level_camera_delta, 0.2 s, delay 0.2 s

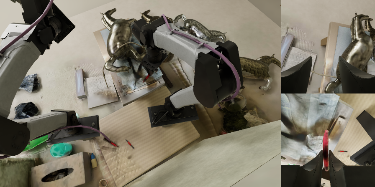R 49 613 356, 16 98 13, 76 -4 -65, 10. L -296 465 470, -23 54 81, 78 -39 48, 47. Camera 946, 0 93 38, 100 0 0

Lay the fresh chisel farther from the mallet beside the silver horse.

R498538529499512503490 L500500500500500500501
